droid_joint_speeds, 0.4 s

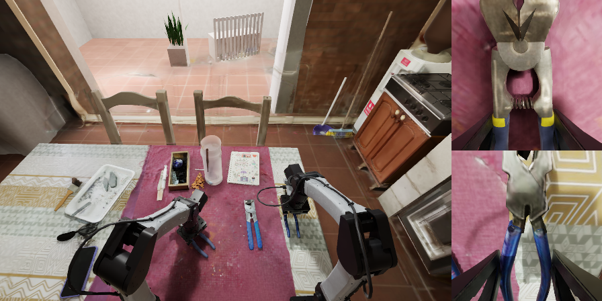R joints 7 100 71 -59 0 9, 315 -247 72, 3 0 -100, -4 -100 -1, 51. L joints -26 101 58 -48 0 -71, 258 159 14, -1 1 -100, 71 -70 -1, 54. Camera -47 29 855, 68 -2 -73, -4 -100 -1

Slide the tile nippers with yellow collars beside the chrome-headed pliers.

[0.37, 0.11, 0.13, -0.07, 0.01, 0.25, 0.91, 0.00, -0.14, 0.00, -0.06, 0.00, 0.00, 0.87]
